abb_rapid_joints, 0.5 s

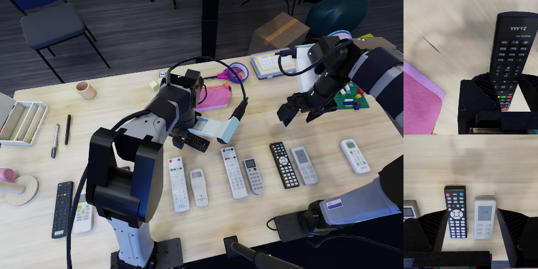R joints -7 98 83 -76 0 -8, 301 -283 128, -1 0 -100, 1 -100 0, 74. L joints -27 118 92 -66 -1 103, 343 78 48, -2 5 -100, -77 64 5, 44. Camera 71 74 661, 40 -8 -91, -19 -98 0
T_ROB_R: MoveAbsJ [-7.3,98.1,83.2,-76.0,-0.2,-7.6], vmax, fine, tool0;
T_ROB_R: g_MoveTo 74.2;
T_ROB_L: MoveAbsJ [-27.2,118.2,92.2,-66.0,-1.2,103.0], vmax, fine, tool0;
T_ROB_L: g_MoveTo 44.2;

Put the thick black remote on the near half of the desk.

T_ROB_R: g_MoveTo 74.5;
T_ROB_L: MoveAbsJ [-27.2,119.2,87.0,-57.1,0.4,107.7], vmax, fine, tool0;
T_ROB_L: g_MoveTo 0.0;
